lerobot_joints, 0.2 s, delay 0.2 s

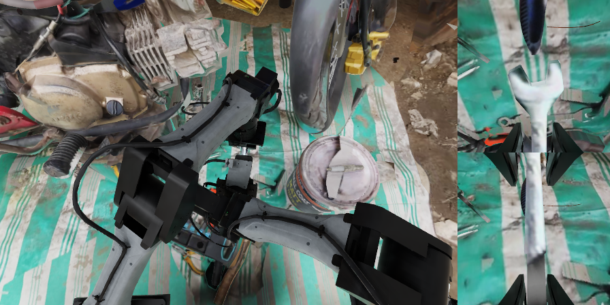R joints 63 134 83 -25 49 65, 322 29 100, 75 -21 -63, -20 -98 9, 16. L joints -35 145 127 -70 2 -23, 400 17 132, 1 -5 -100, -21 -98 5, 23. Camera 133 76 715, 39 -2 -92, -3 -100 1
{"right_j1.pos": 62.5, "right_j2.pos": 133.7, "right_j3.pos": 83.2, "right_j4.pos": -25.0, "right_j5.pos": 49.4, "right_j6.pos": 65.0, "right_grip.pos": 17, "left_j1.pos": -35.3, "left_j2.pos": 144.7, "left_j3.pos": 127.0, "left_j4.pos": -70.2, "left_j5.pos": 2.3, "left_j6.pos": -23.3, "left_grip.pos": 23}

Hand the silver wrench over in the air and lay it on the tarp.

{"right_j1.pos": 62.6, "right_j2.pos": 133.7, "right_j3.pos": 83.8, "right_j4.pos": -25.6, "right_j5.pos": 48.8, "right_j6.pos": 65.3, "right_grip.pos": 0, "left_j1.pos": -35.3, "left_j2.pos": 145.2, "left_j3.pos": 126.0, "left_j4.pos": -70.0, "left_j5.pos": 2.3, "left_j6.pos": -24.0, "left_grip.pos": 54}
